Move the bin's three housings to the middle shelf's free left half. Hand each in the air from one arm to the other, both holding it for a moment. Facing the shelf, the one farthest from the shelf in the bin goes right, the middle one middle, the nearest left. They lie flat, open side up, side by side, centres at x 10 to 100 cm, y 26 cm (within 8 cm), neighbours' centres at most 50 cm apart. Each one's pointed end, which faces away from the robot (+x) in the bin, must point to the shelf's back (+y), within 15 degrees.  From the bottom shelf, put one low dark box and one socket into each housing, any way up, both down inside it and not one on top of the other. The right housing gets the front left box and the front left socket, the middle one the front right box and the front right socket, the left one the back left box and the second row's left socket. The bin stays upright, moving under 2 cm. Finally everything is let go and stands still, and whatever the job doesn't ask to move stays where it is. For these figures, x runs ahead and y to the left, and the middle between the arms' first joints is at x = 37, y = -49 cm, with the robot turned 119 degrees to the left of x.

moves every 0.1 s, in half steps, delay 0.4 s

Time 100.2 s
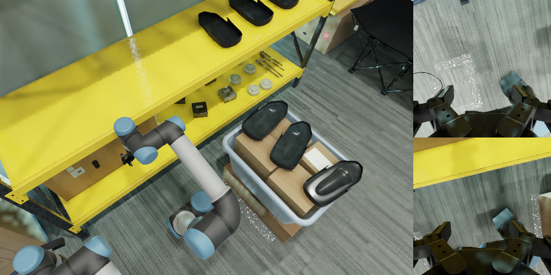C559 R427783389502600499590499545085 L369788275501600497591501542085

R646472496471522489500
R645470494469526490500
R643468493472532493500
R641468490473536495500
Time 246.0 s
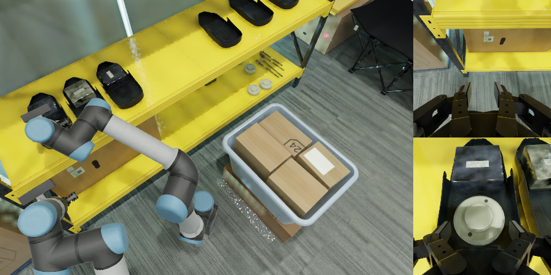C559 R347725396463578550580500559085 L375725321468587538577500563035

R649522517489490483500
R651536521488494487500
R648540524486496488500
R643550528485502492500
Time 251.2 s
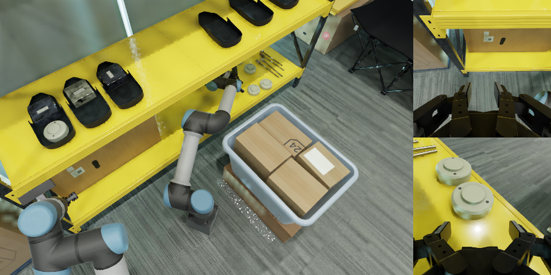C559 R565866579575566496500494400085 L375725321468587538577500563035

hold
hold
hold
hold
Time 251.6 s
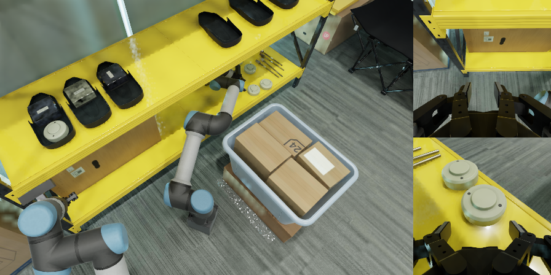C559 R567867582574567498497500400085 L375725321468587538577500563035

hold
R510512496
R523522492500502497500
R536534489500504497500
R541534489500506494500
R537530490
R531522493
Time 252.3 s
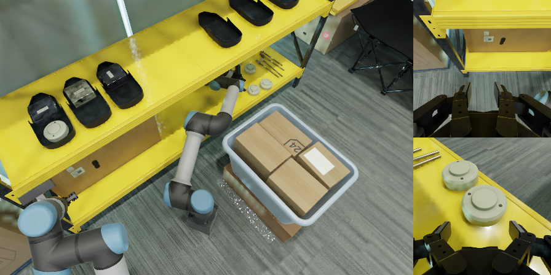C559 R568868581575566498497500400085 L375725321468587538577500563035

R526512495
R526510495
R524506497
R523504498
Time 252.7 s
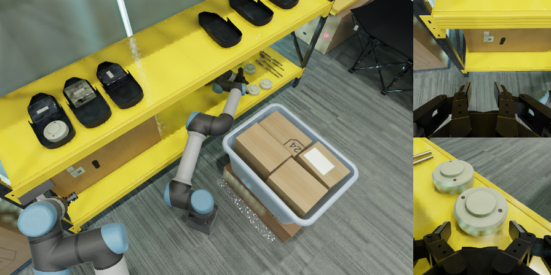C559 R574873580576565496495500400085 L375725321468587538577500563035

R516502499
R507502499
R504504499
R503504500
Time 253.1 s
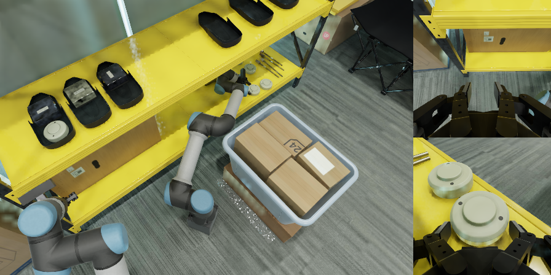C559 R578873579576564496495500400085 L375725321468587538577500563035

hold
hold
hold
hold
R501502499500500500460
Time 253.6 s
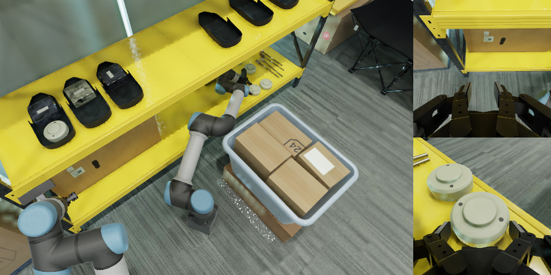C559 R579873579576564496495500400085 L375725321468587538577500563035

R501502499500500500460
R501502499500500500460
R500502497497502500460
R499500499500500500460
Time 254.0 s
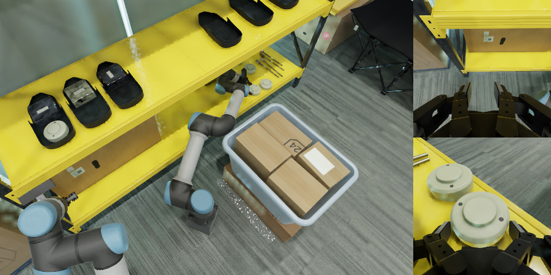C559 R579873579576564496495500400084 L375725321468587538577500563035

hold
hold
hold
hold
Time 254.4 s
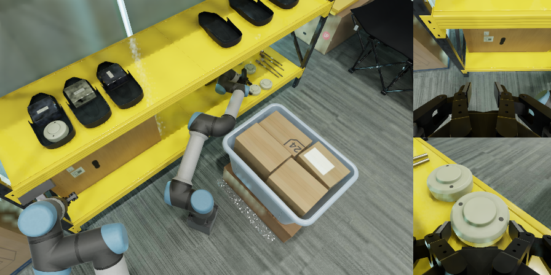C559 R579873579576564495494500400083 L375725321468587538577500563035

hold
hold
hold
hold
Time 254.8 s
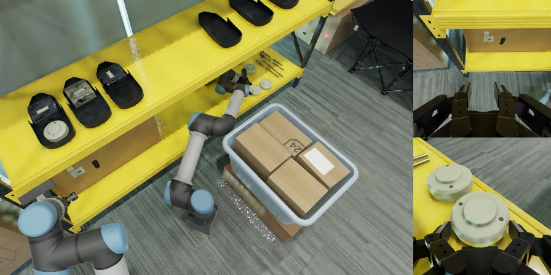C559 R579873579576564496494500400083 L375725321468587538577500563035

R486480499499500501490
R473462500498500504490
R456442497496500504490
R451432494494498500490
R435430465475490488490
R425436436458484479490
R413440403450476484490
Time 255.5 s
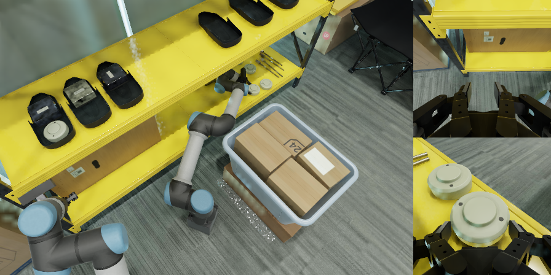C559 R575870579575566494494498400083 L375725321468587538577500563035

R412440393455472495490
R415442382467466520490
R418440382476464533490
R425438378492462551490
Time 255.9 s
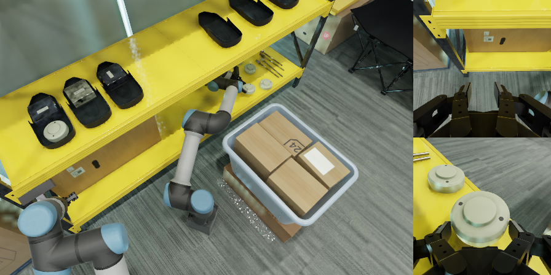C559 R565863571580559488500480402083 L375725321468587538577500563035

R431436378503462557490
R442430379517460563490
R445424382523460563490
R452412386532460561490
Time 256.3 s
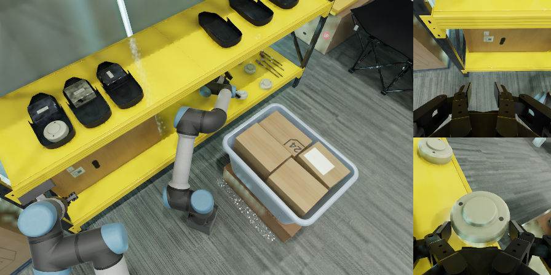C559 R547854547572569493528462412083 L375725321468587538577500563035

R455404389537460558490
R460392395536464545490
R463386395533466535490
R468380401522470518490
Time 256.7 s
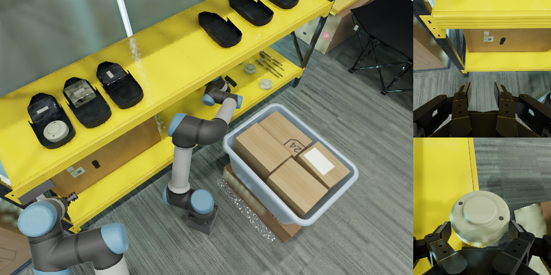C559 R537843525537592516560490420083 L375725321468587538577500563035

R471378401515472508490
R472376408507476496490
R474376407503476492490
R474374410499476484490
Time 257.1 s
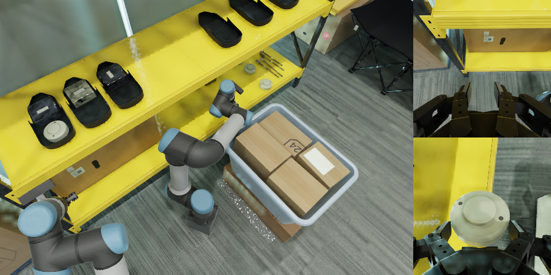C559 R530824506507592539574522436083 L375725321468587538577500563035

R474370413498476480490
R472366417498476477490
R473366418500474476490
R471364421498474474490
